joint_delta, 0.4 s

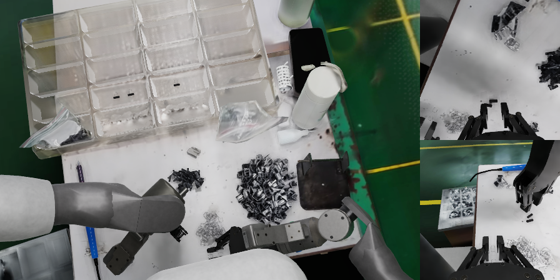R joints -21 29 -22 -98 -2 -12 57, 179 -4 33, 0 93 -37, 100 0 0, 12. L joints -86 26 125 -112 54 -42 -45, 254 73 34, 0 0 -100, 83 56 0, 21. Camera 105 17 1117, 28 -5 -96, -19 -98 0

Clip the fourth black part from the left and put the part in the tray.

R505494495525495481493501 L517493505517518505509500
